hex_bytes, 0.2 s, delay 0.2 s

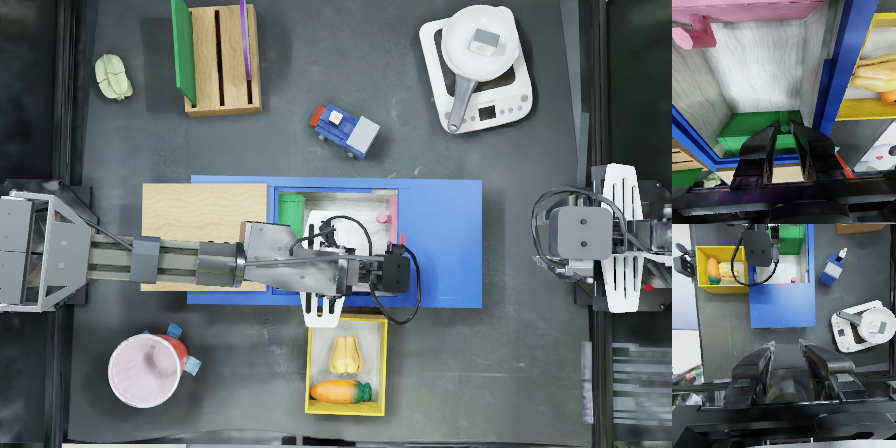R 250 624 18, -48 88 0, 2 0 100, 36. L -30 778 -16, -11 99 0, -4 0 -100, 13. Camera 848, 1 100 6, 100 -1 0

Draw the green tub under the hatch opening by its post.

7FE80180480080080068A9257FF7EF8008777FAFFF
